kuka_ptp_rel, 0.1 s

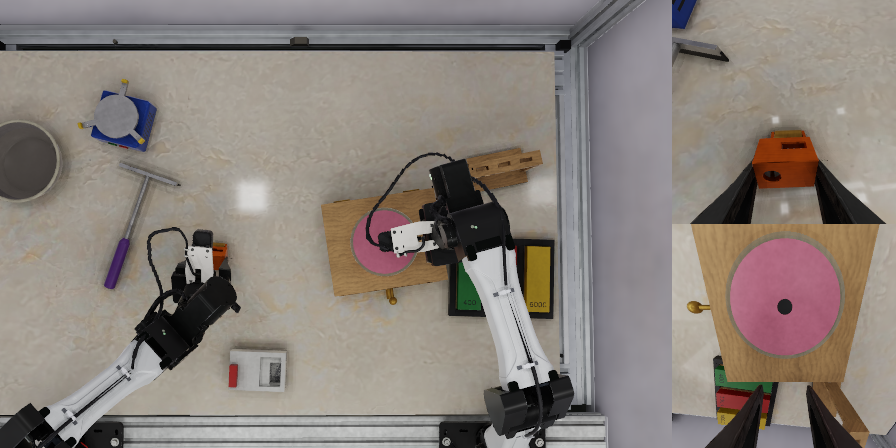R joints 16 120 112 -81 -8 -83, 387 -270 133, -2 13 -99, 99 16 0, 44. L joints -47 109 61 -12 -24 -35, 339 132 31, 61 -6 -79, -10 -100 0, 52. Camera 355 -94 1230, 5 -1 -100, 0 -100 1

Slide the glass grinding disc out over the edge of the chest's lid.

R: GRIP(43.5)
L: PTP_REL {A1 -0.05, A2 -0.40, A3 0.36, A4 -0.77, A5 -0.02, A6 -0.05}
L: GRIP(11.7)
